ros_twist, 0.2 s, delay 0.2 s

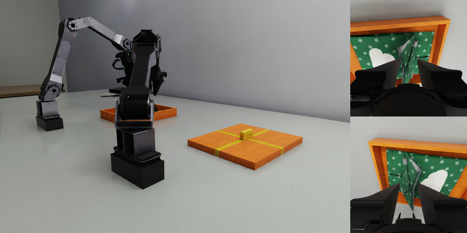R 394 117 111, 16 26 -95, -98 -1 -17, 34. L 398 234 108, 15 -25 -96, 99 -4 16, 33. Camera -298 -708 260, 70 68 -23, 70 -72 0

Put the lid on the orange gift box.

right_twist: {linear: {x: 0.078, y: -0.058, z: -0.003}, angular: {x: 0.38, y: -0.26, z: 0.45}}
right_gripper: {position: 0.034}
left_twist: {linear: {x: 0.096, y: 0.057, z: 0.028}, angular: {x: -0.37, y: -0.31, z: -0.64}}
left_gripper: {position: 0.034}
